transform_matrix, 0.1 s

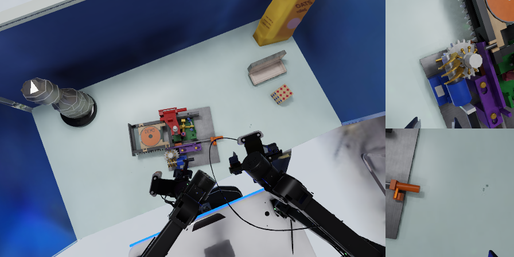R 257 -223 187, 52 -5 -85, -8 -100 1, 86. L 263 31 155, 42 12 -90, 80 -52 31, 26. Camera 284 -35 968, 14 -6 -99, -37 -93 0
right matrix: 0.851 -0.077 0.520 0.257 -0.058 -0.997 -0.052 -0.223 0.522 0.014 -0.853 0.187; gripper: 0.086
left matrix: 0.432 0.796 0.425 0.263 0.844 -0.522 0.120 0.031 0.317 0.307 -0.897 0.155; gripper: 0.026

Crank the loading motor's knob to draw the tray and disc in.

right matrix: 0.873 -0.036 0.487 0.239 -0.029 -0.999 -0.023 -0.251 0.487 0.006 -0.873 0.189; gripper: 0.087
left matrix: 0.336 0.843 0.420 0.267 0.893 -0.427 0.143 0.010 0.301 0.327 -0.896 0.151
